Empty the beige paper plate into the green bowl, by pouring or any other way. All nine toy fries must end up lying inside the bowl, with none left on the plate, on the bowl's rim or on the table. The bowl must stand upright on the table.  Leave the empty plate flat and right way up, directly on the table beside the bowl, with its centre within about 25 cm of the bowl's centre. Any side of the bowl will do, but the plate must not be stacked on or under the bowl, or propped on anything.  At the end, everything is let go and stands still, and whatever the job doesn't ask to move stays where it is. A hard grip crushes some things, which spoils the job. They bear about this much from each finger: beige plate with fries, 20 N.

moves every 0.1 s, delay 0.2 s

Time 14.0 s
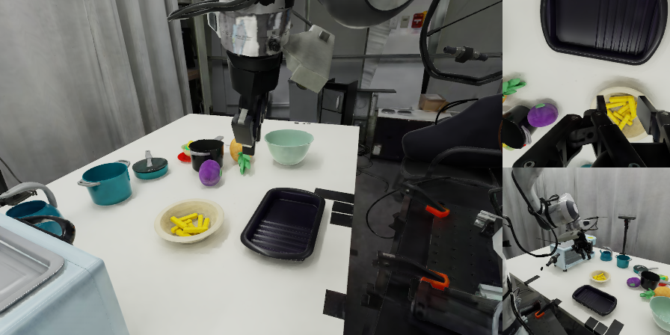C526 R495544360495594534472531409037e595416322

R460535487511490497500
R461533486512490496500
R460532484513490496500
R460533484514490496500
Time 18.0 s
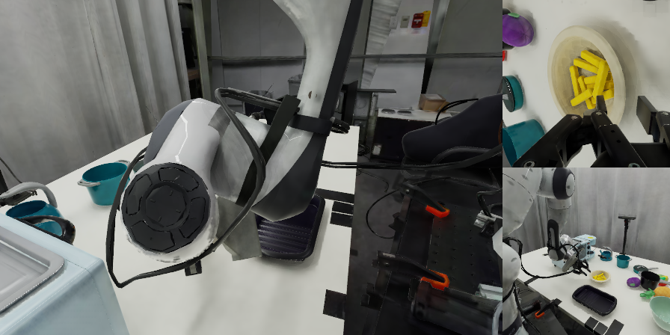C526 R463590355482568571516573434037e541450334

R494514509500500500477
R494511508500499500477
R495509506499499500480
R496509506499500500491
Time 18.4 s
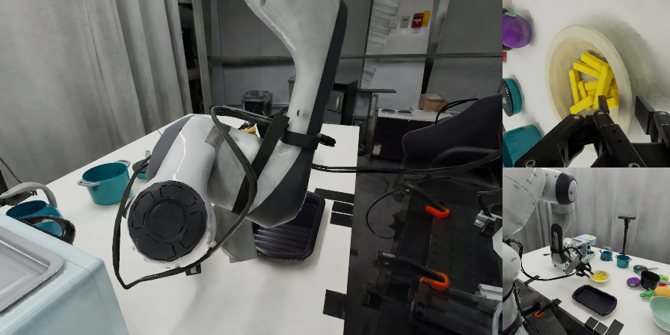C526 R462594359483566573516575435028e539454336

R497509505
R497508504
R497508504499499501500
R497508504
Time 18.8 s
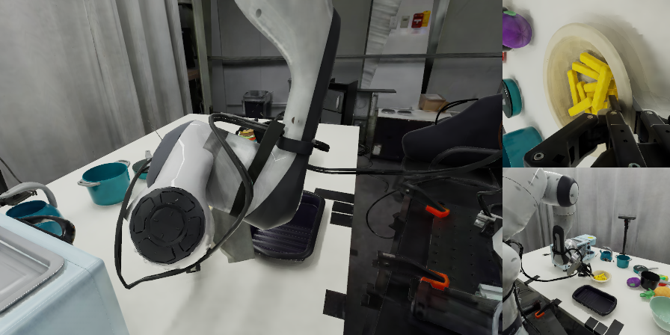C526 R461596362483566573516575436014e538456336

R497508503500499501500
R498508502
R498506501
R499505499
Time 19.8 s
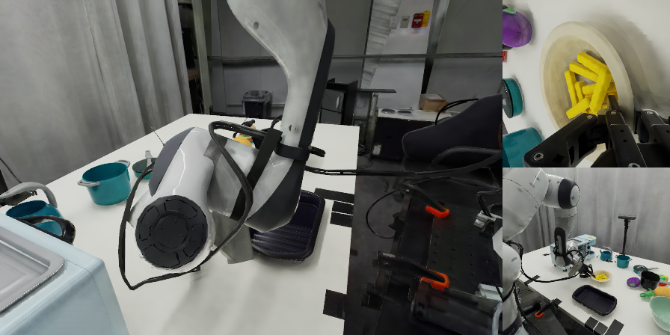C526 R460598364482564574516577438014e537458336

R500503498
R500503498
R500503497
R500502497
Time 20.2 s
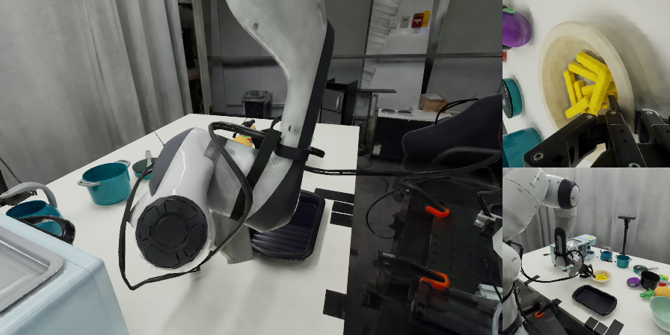C526 R460598364482565574516576437014e536458336

R501502497
R501502497
R501502498
R501502498
R501502498
R501502498
R501502498
R501502498
R501502498
R501502498
R501498498501500500500
R501495497
R502485496
R502474496
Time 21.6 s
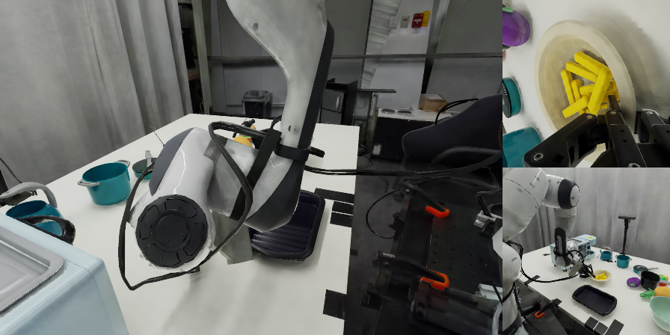C526 R460598364481565574516576437014e536458336

R504458495
R506443496500502499500
R510427499500506498500
R514417501499509497500
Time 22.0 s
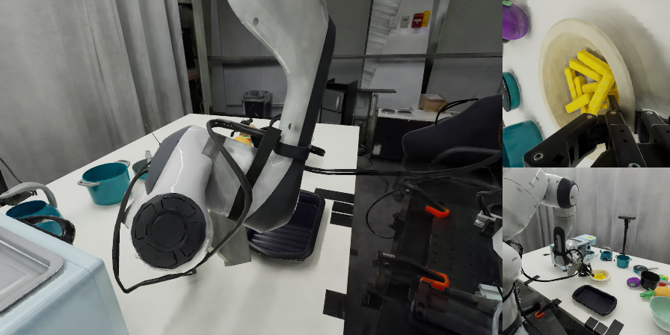C526 R458596361480566573515575436014e537456335

R516432505500508497500
R519436507501510497500
R523441509501513496500
R523454510501512495500
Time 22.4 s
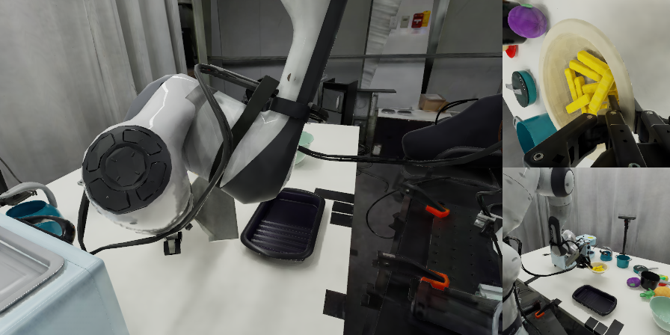C526 R456580357483568571510573432014e543447334

R520464510502508495500
R519474511503505495500
R519481512503503495500
R519483511503503495500
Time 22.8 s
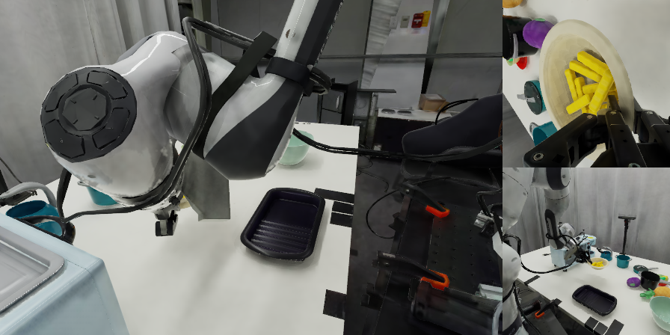C526 R457572357488570571505572430014e547442333

R518483511503503495500
R514483509502502496500
R510486506502501498500
R506491503
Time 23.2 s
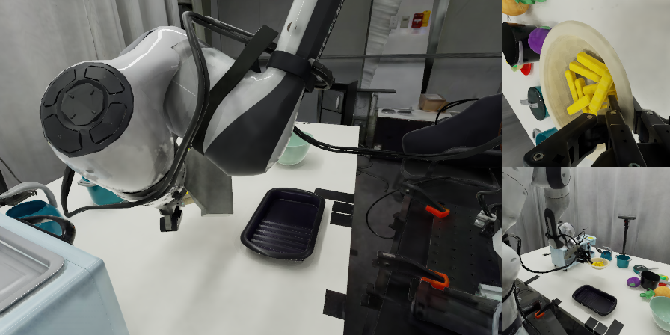C526 R460570359492569572505572431014e548441333

R503497501
hold
R499503499
R498503499
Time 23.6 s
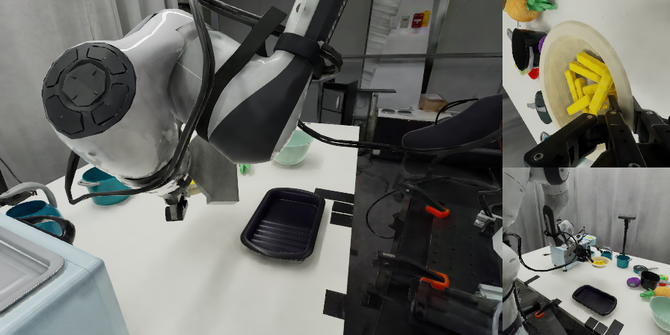C526 R462566360493568573506573432014e550439333

R497502499
R497502499
R497502499
R497502499
R497502500
R497502500
R502501510499503500500
R507500519498506500500
R513499532498510500500
R517496542497512500500
R519494546497513500500
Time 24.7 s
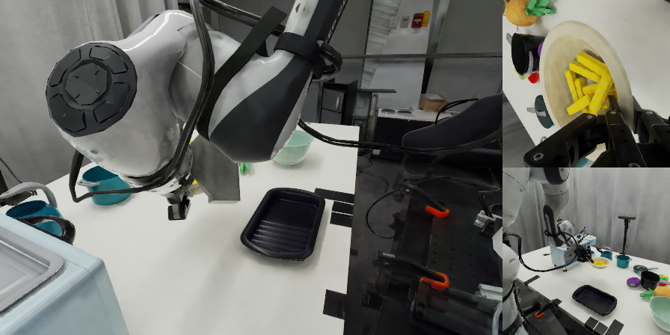C526 R464567362496568573504573432014e551439334

R520492546497513501500
R521490545497513501500
R521490543496512501500
R515491532497508501500
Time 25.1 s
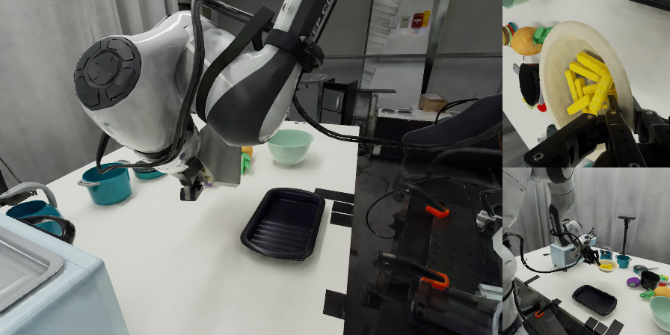C526 R469567374505570572495572430014e552438338

R514491532496508501500
R515492533496509501500
R518492539496511501500
R514493532497508502500
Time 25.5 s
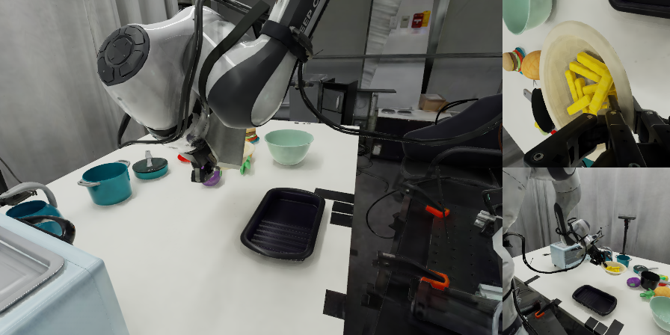C526 R475565387515571569485570430014e554437341

R514493534497508502500
R515493535496509502500
R517492539496511502500
R513492533497508502500
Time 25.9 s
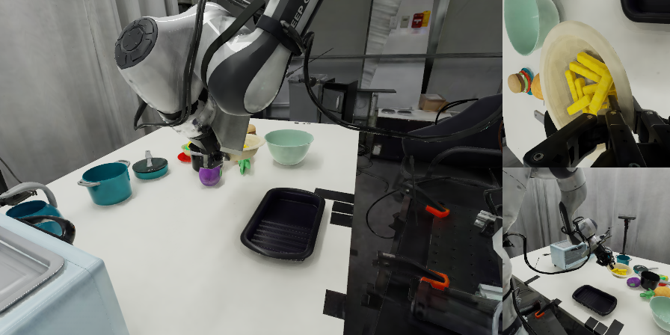C526 R480564397522573565477569431014e556437345

R514492534497508502500
R515493535496509502500
R517492540496511502500
R512493533497508502500
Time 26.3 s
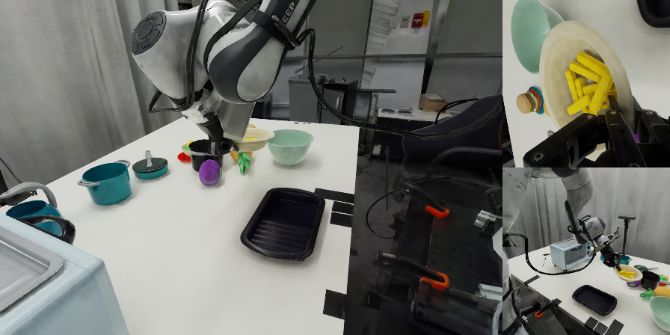C526 R486563407529574560469567433014e557437348

R513494535496509503500
R514496536495511503500
R514496537495511504500
R515497542493514505500
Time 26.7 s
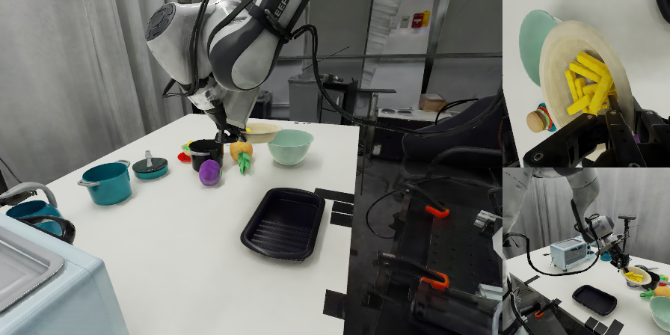C526 R491561418534577555460564435014e559437352

R516499544491516507500
R510501535493513506500
R509503537492514508500
R509504538491515509500
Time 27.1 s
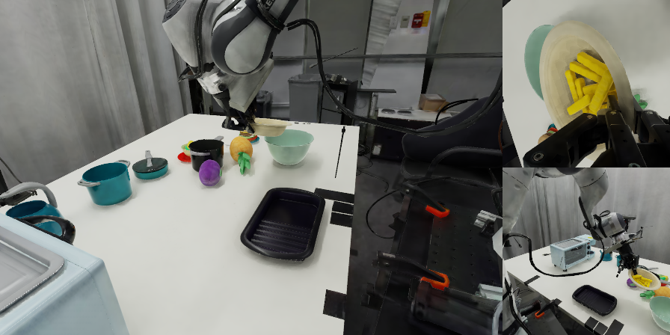C526 R497559428538582544447558438014e561437356

R505505530493511508500
R506506533493510508500
R505508530494509509500
R504509529494509509500
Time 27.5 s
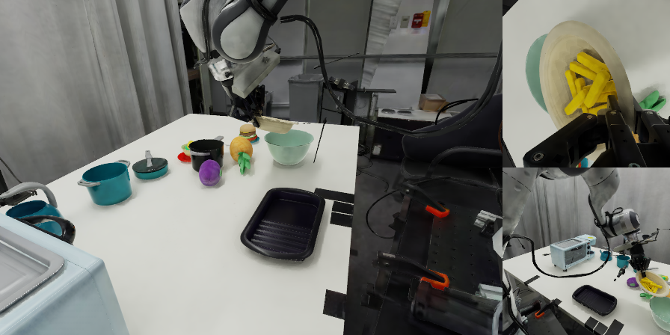C526 R501558437537587531434549443014e563439361

R503508526495507508500
R502508524496506507500
R501508520497504506500
R500508518497503505500
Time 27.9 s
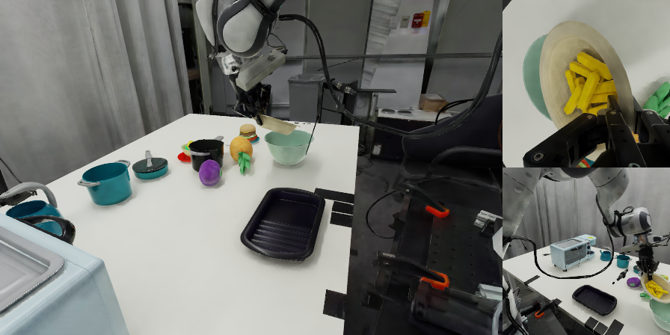C526 R503559444533592523425540448014e565440365

R500507516498502505500
R500507516498502504500
R500507515498502504500
R500507515498502504500
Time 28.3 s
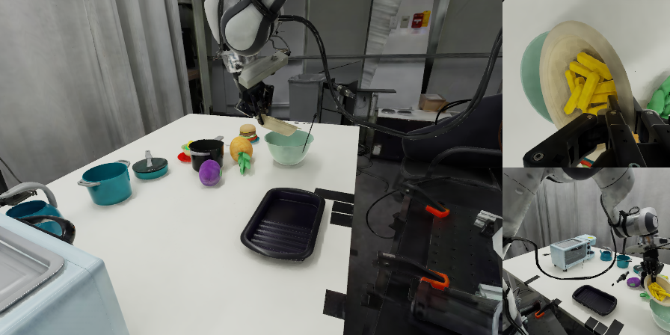C526 R504560448530593519421535450014e566442368

R499506514498502504500
R499505512499501503500
R498504509
R497504507
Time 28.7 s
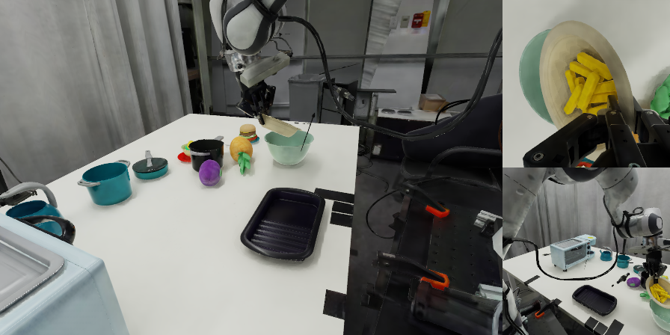C526 R505561450528595516419533452014e567442369

R497504506
R497504506
R498504506
R500503505
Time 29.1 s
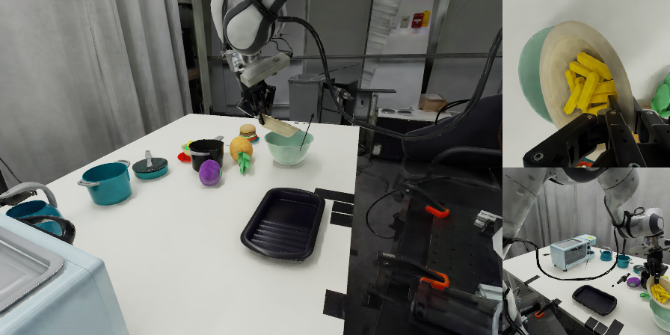C526 R505561451528595516418532452014e567443370

R500501503
hold
hold
hold
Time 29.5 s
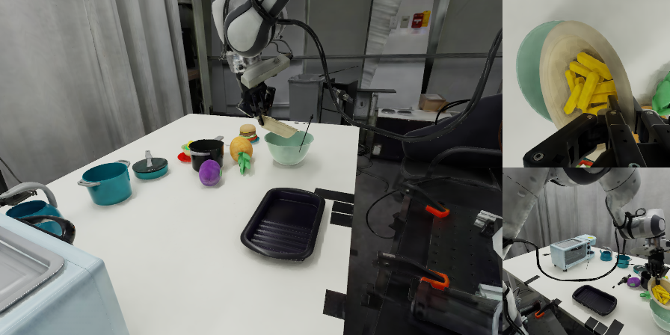C526 R505563452527595516418531452014e567444371

hold
hold
hold
hold
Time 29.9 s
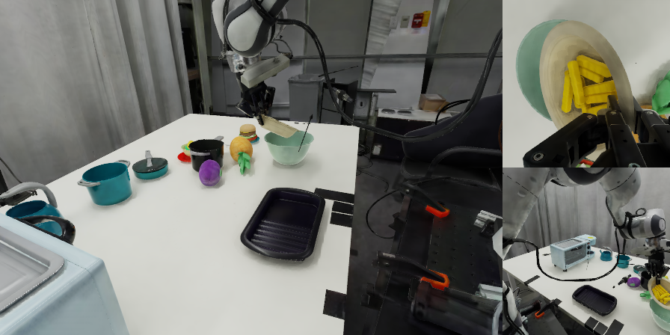C526 R504562452527595516418531451014e567444371

hold
hold
hold
hold
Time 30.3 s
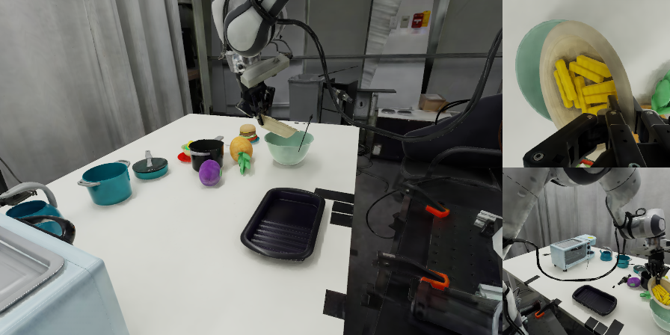C526 R504562452526595516418531451014e567444371

hold
R501503499499500502500
R501507499497500505500
R501514500495500509500
R502521502493500513500
R505522503491499516500
R507522503490499517500
R508515503490499517500
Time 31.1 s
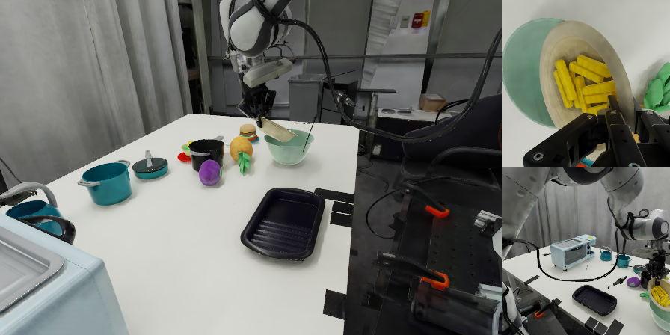C526 R504565452518598510416521450014e569444373

R508508503490500518500
R506502501490500518500
R506499500490500518500
R506497499491499518500
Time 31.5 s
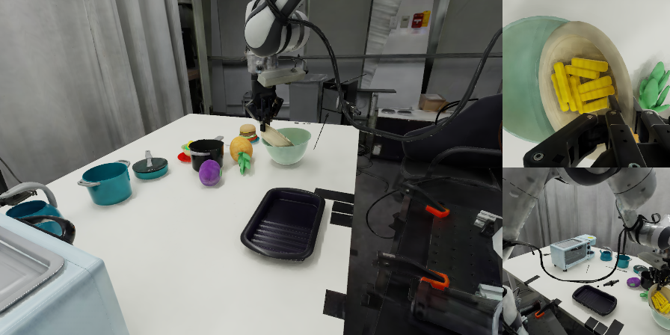C526 R506569454500600499414500449014e576444378

R505497499491499518500
R504496499491500518500
R504496499491500518500
R504495499490500517500
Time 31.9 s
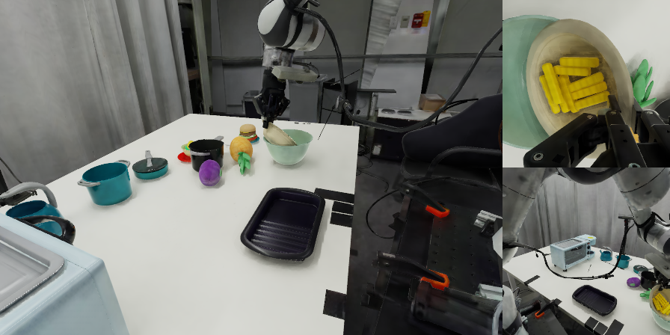C526 R507567455482598489416479450014e584444382

R504495499490500517500
R505494499489499517500
R505493499489499518500
R505492501488499518500
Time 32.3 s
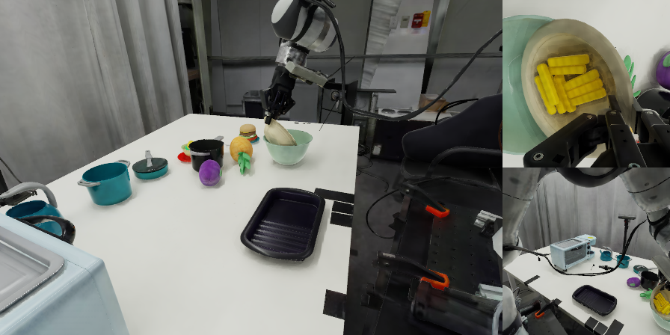C526 R509565456465591480421460454014e592445385

R505491503488499518500
R506491505488499519500
R506490506488499519500
R508489508488500520500
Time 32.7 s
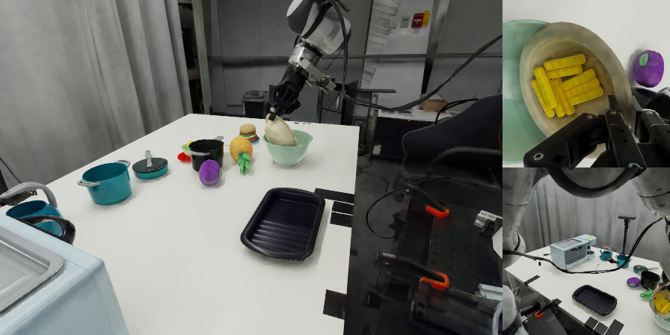C526 R511562456452583472429444458014e600447388

R510488510487500520500
R513487512487500521500
R516487514487499522500
R519488516487500523500
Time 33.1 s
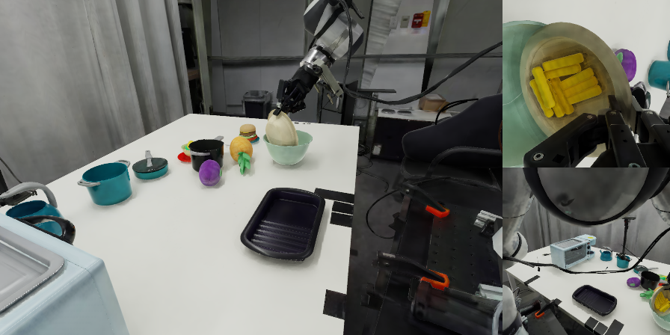C526 R515558458436567462442426466014e609454393

R521489518486500523500
R521490518486500524500
R519492518486500523500
R513495514490500517500
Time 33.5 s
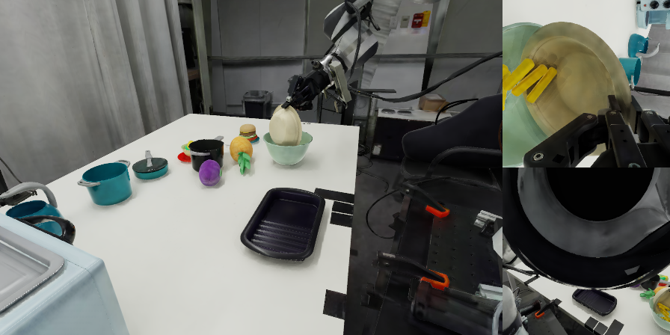C526 R521555461425550456457413475014e616461397

R511497513491500515500
R509497511491499513500
R508496509492499512500
R508498508493499510500
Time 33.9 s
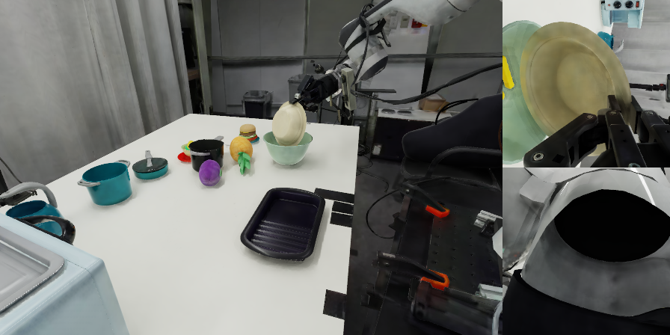C526 R527552465417528452476404485014e622475401

R508500507493499509500
R509500507493499509500
R509500507493500508500
R510500507493500508500
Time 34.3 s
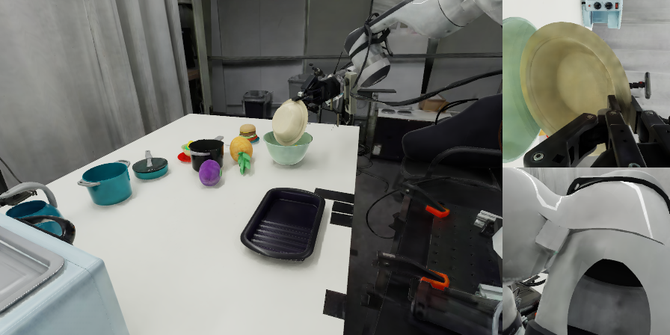C526 R529550467415516450487401490014e623483402

R508501505494500506500
R505502503495499503500
R503503501496499501500
R501502500496499500500
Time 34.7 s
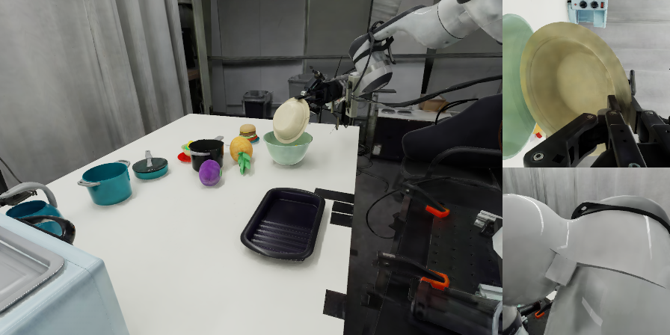C526 R531550469414508450494400494014e624489403

R501502499496499499500
R501503498496499499500
R501504499497499498500
R500504499
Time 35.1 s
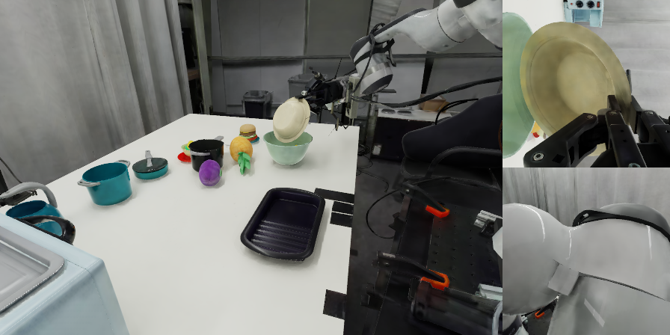C526 R532549469414506450496400495014e624491403

R499503499
R499502499
R500502499
R501502499
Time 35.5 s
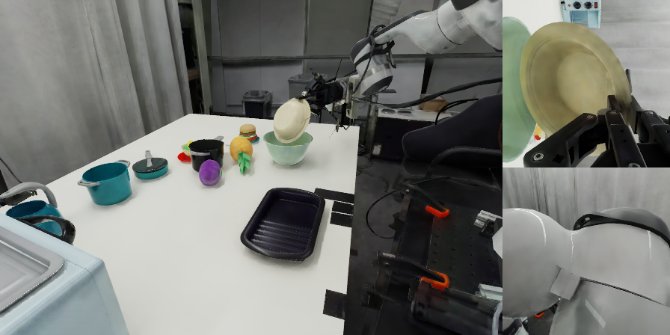C526 R532550469414505449496400498014e623492403

R501502499
R502502499
R502502499
R501501499
hold
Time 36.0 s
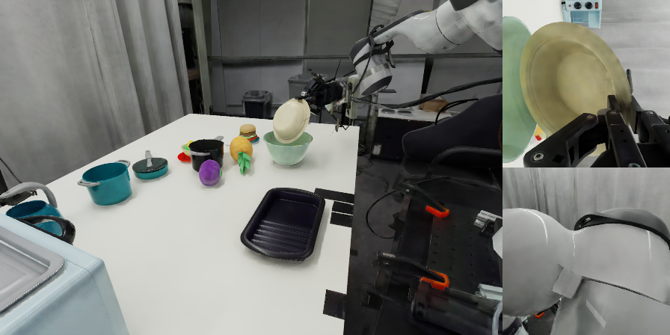C526 R532550469414505449495400498014e623491403

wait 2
R494492495502500497500
R489484490504500495500
R485473480506501490500
R483465471508502486500
R498468462508504486500
R516475454507506486500
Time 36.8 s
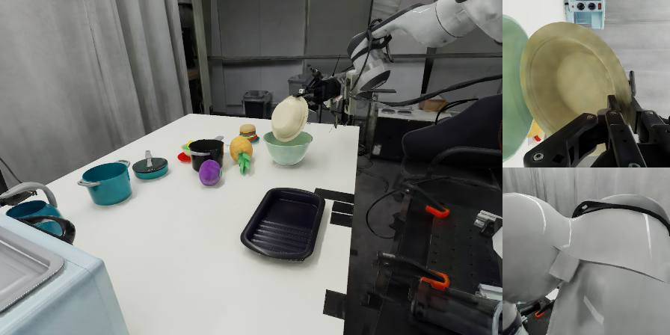C526 R529547468415510449491401495014e623485402

R527485454505508489500
R537494453504509492500
R539499453503510493500
R538502453503510493500
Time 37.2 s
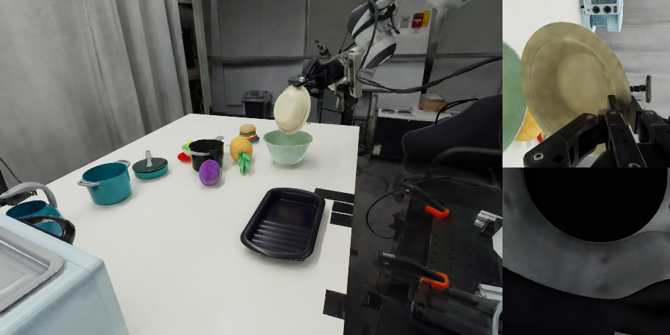C526 R530538460416524451479403488014e626465396

R527501461503508494500
R526500461504508494500
R526499461505508494500
R529499458505509493500
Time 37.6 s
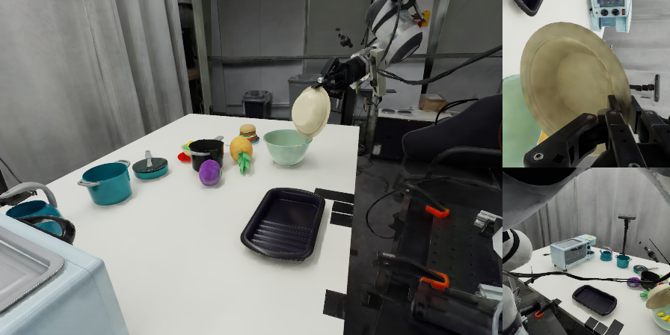C526 R542538451415529457473404488014e632451386

R525499464504508494500
R526502463504508492500
R527504462505508491500
R527506461505509491500
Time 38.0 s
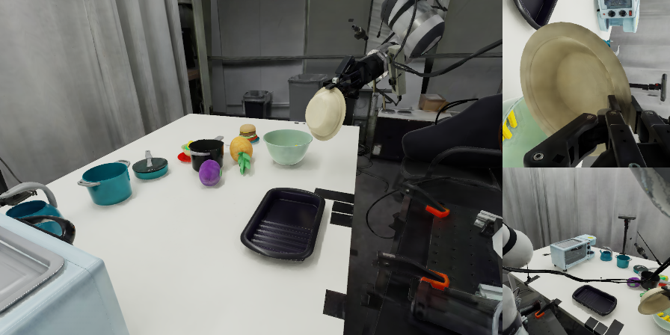C526 R551538443414534462468406488014e632441377

R521519463506509489500
R515533466507509486500
R507532473506507488500
R498537478505506488500
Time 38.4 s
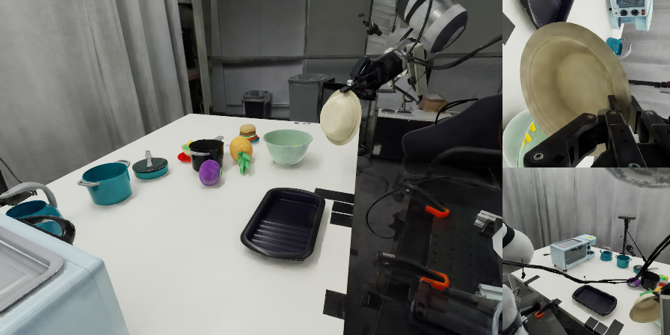C526 R558540435415541468461409487014e630433369

R493541484505506488500
R489545488505505488500
R488546488505504487500
R489547490505503487500
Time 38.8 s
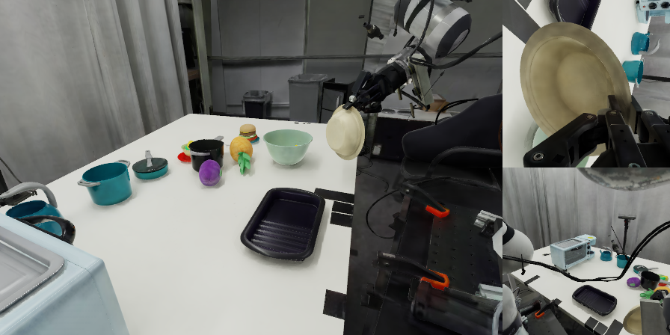C526 R559551431418552475450415486014e626430366

R492542492505503488500
R494538493504502488500
R494531493504502488500
R493526493504502486500
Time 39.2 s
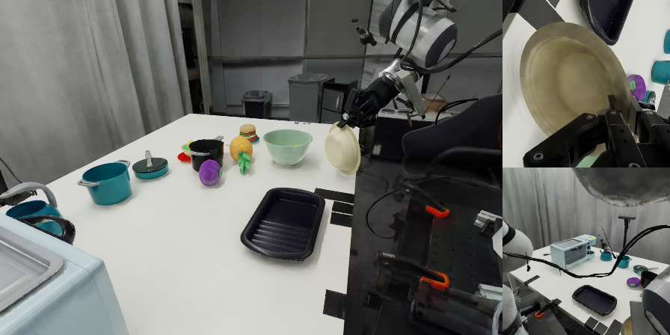C526 R557563430426564479439423483014e623430368

R489520491504501483500
R487517489505501480500
R488517487506501476500
R490517483506501474500
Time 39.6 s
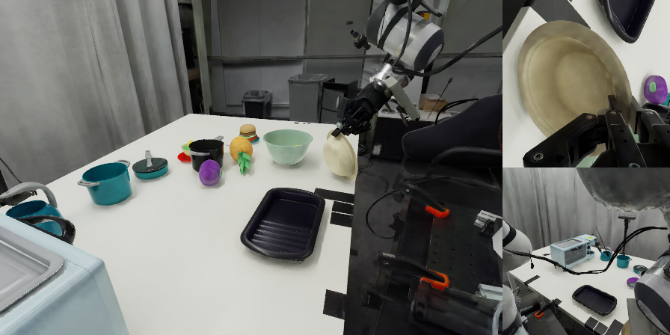C526 R553568430433572482431430481014e618430370

R490517481506501474500
R490516481506501475500
R490516482506501475500
R488514483506501476500
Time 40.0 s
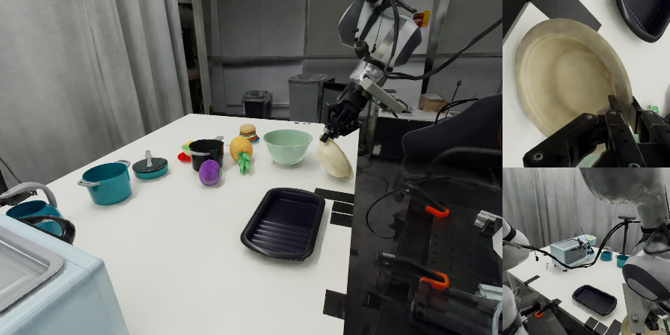C526 R546572429450585486418448478014e609428368

R488513485507501477500
R487512486507501478500
R488512486507501478500
R488512487507501479500
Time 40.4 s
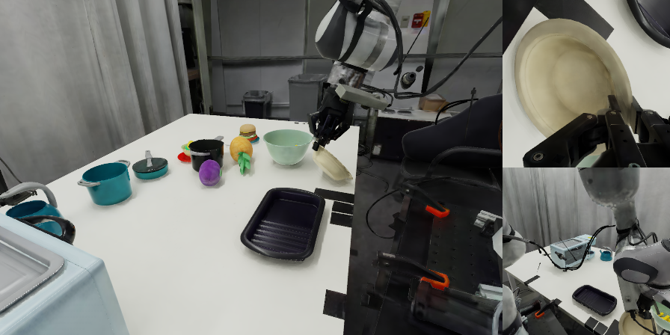C526 R541577427471595491408470475014e598428367

R488511489507501480508
R487511491507501480508
R490513492506501480506
R492517492505501480500
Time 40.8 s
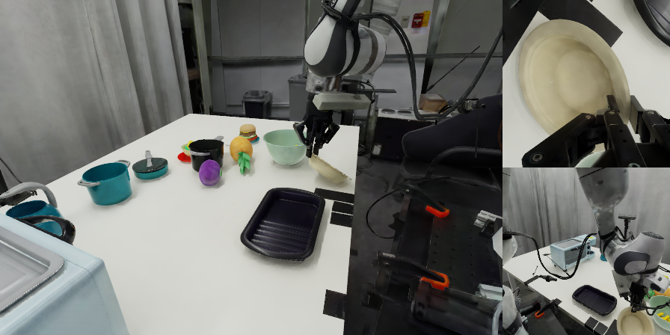C526 R537580424493600498404493473019e587429364

R494521493504501479500
R495525494504501479500
R493529494504501479500
R492532494504500479500
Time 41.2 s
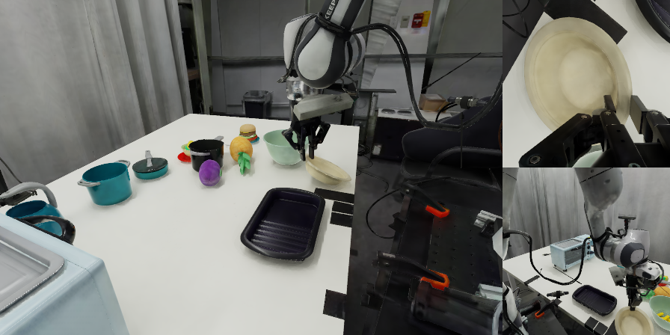C526 R534581423514599505404514474022e578430361

R490533493503500480500
R490533494502500483500
R492531495502500486500
R496526496501500490500
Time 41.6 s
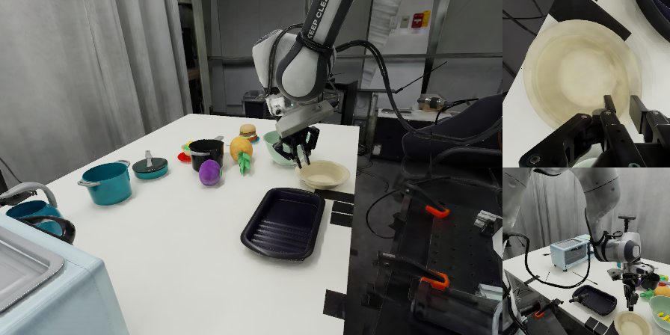C526 R531586422533594510409534477022e567436361

R498523495501500492500
R499520494500499493500
R499519493500499493500
R498520491500499493500
